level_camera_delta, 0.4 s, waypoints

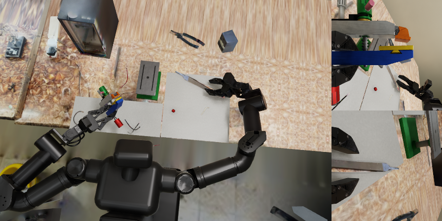R 251 1392 550, -68 64 37, 48 0 88, 51. L -263 1247 364, 70 37 61, 56 25 -79, 26. Camera 1445, 0 96 28, 100 0 0

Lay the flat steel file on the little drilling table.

R500500500500500500501 L530494486456499478474
